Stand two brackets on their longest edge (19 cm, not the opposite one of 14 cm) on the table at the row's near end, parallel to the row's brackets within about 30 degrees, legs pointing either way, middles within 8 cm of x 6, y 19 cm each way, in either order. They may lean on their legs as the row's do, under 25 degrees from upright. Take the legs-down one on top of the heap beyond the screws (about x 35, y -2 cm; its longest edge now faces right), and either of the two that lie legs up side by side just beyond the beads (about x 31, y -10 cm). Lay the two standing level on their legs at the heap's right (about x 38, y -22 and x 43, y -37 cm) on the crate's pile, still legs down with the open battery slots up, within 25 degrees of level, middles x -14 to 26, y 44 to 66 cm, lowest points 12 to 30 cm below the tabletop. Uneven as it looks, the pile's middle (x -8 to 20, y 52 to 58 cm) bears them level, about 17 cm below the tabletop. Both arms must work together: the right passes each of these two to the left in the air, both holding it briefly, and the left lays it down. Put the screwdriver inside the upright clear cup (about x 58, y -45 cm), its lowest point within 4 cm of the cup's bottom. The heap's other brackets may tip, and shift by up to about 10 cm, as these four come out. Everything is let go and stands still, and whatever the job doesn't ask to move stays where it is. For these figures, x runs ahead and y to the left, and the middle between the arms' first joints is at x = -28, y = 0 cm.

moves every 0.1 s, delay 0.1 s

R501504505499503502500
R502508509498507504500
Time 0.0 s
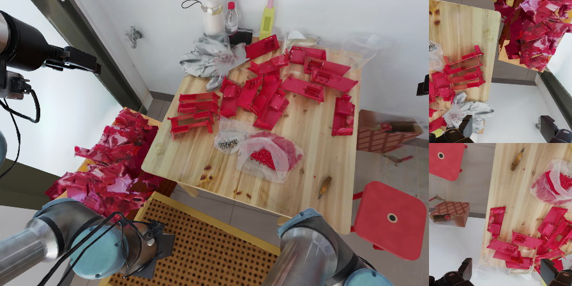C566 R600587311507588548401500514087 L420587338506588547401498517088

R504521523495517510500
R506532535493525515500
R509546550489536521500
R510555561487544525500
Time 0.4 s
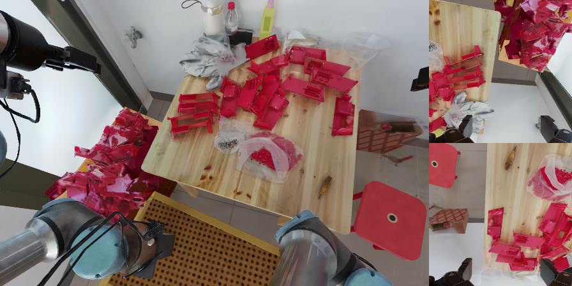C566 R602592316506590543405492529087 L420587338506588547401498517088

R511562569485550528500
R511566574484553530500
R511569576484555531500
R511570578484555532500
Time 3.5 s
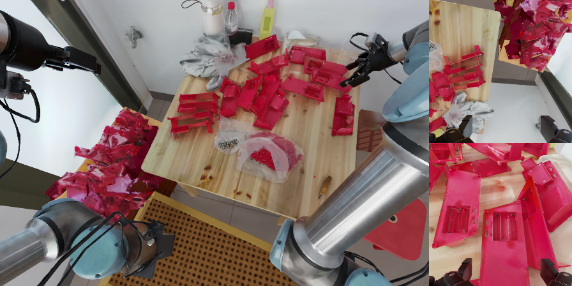C566 R614674392459588523548500588087 L420587338506588547401498517088

R501532498
R500523498
R500515499
R500509499499500500462
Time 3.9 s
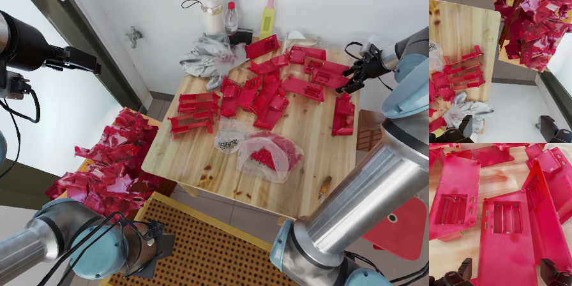C566 R614681391459588523548500588087 L420587338506588547401498517088

R500505499499500500462
R500503499499500500462
hold
R500501500500500500475
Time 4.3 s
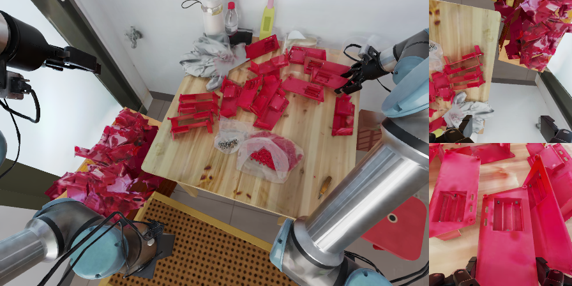C566 R614682391459588522548500588073 L420587338506588547401498517088

R500501500500500500477
R500501500500500500477
R500501500500500500477
R500494500
R500487500
R500466500
R500446500
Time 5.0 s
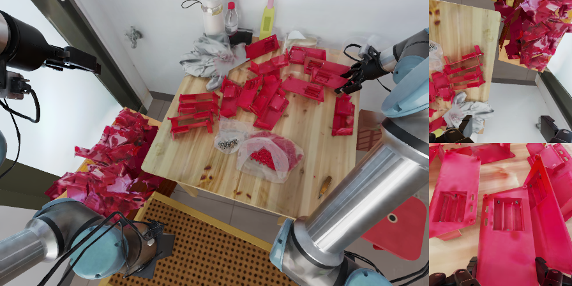C566 R614680391459588522548501588073 L420587338506588547401498517088

R498428500
R495417498
R479422492501498500490
R465430486501497500490
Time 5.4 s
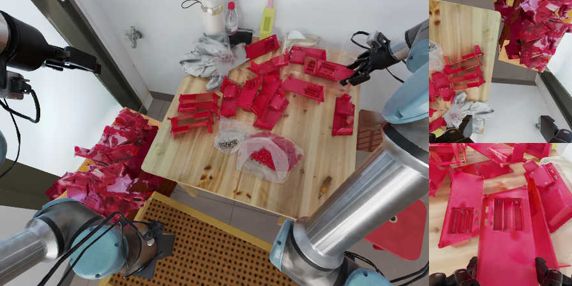C566 R613665391459588522548501588073 L420587338506588547401498517088

R442448476501495500490
R423463468501494500490
R409477461500493500490 L503503500498497499500
R400485458500492500490 L506507501496494497500
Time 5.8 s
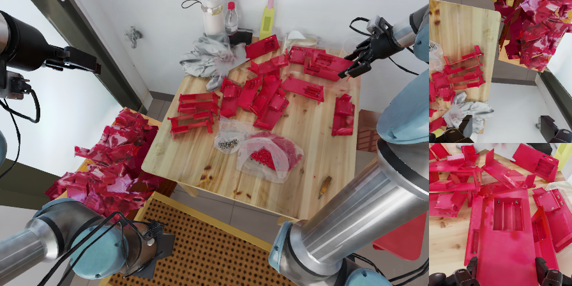C566 R596652384458588520543501590073 L420587338506588547401499516088

R396489456500491500490 L514516502491486493500
R394491455501491500490 L523525504486479489500
R393492454501491500490 L533536505480469485500
R393492454501491500490 L541544506475462481500
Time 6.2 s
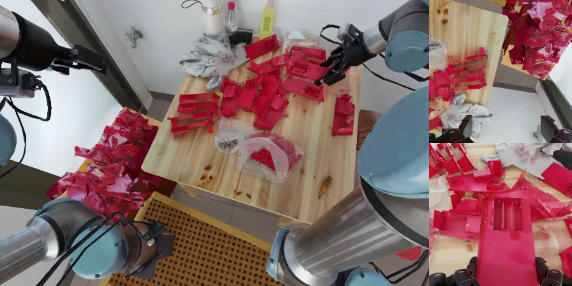C566 R571650374456588517536501593073 L425592339507592538400508500088

R392493454501492500490 L546550506472456479500
R392493454500492500490 L549554506470453477500
R392493454500492500490 L550555506469451477500
R393493454500491500490 L551556507468451476500
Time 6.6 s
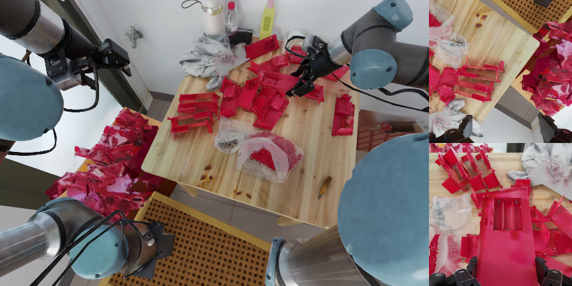C566 R545649363455588514530501595073 L436605340514597519411521460088

R393493454501491500490 L552556508468451476500
R393493454501491500490 L552556508467451476500
R393493454501491500490 L552556508467451476500
R393493454501492500490 L552556508467450476500
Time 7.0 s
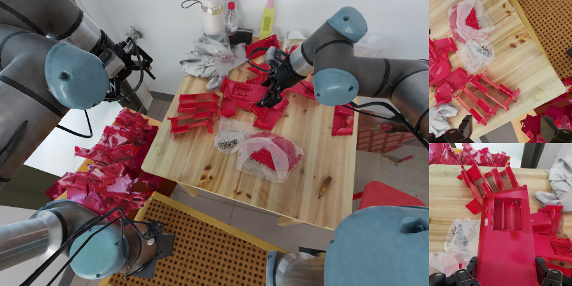C566 R519647353454588510523500597073 L449618342530596502439520423088

R400493456500492500490 L549552507469454478500
R406494459500493500490 L545548507472457479500
R425495467500494500490 L536538505477466484500
R441496474500495500490 L528530504483474487500
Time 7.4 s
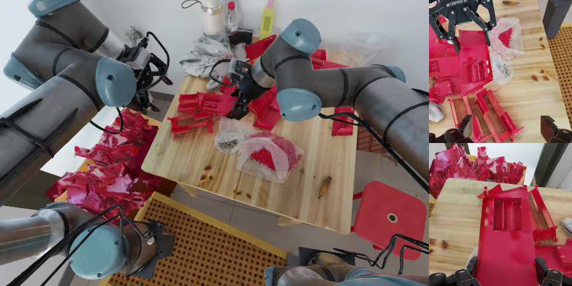C566 R498646344454588508517501598073 L459629343545589494471508405088

R462497483501497500490 L518520502488483492500
R477498490 L510512501493490495500
R488498495 L505507501496495497500
R494499498 L502503500498498499500
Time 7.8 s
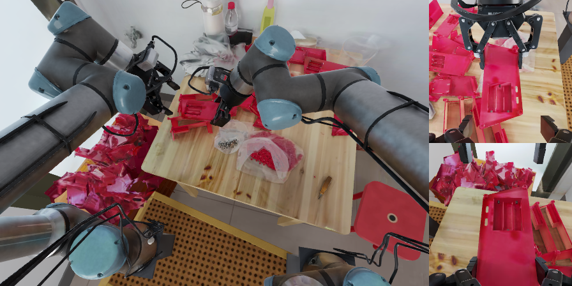C566 R489646340454588507515500599073 L463633344552585492484501401088

R498499499 L501502500
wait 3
L504506500
L507511500
L514522500500501499500
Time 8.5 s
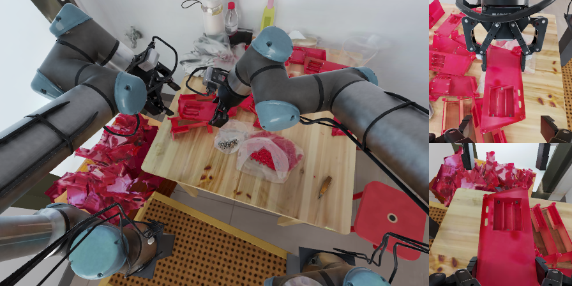C566 R489646340454588507515500599073 L464634344552585492485500401088

L519531499
L520532499
L520531498
L517527498
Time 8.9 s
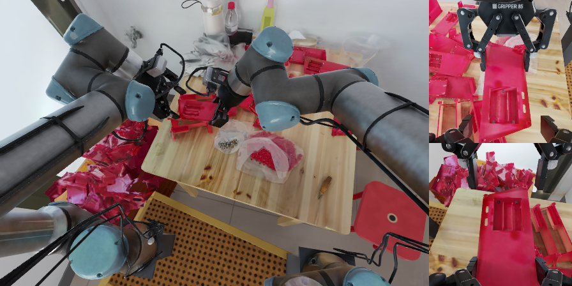C566 R489645340454588507515500599073 L468642344553585492484500401088

L514523498
L510516498
L506511499
L504506499500501500463
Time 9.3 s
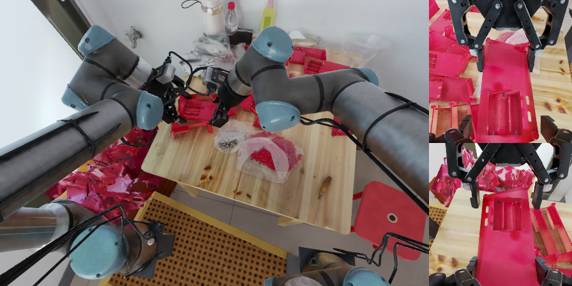C566 R489645340454588507515500599073 L471646343553585491484500401088

L502503500500501500463
L501501500500501500463
hold
L500500500500500500477
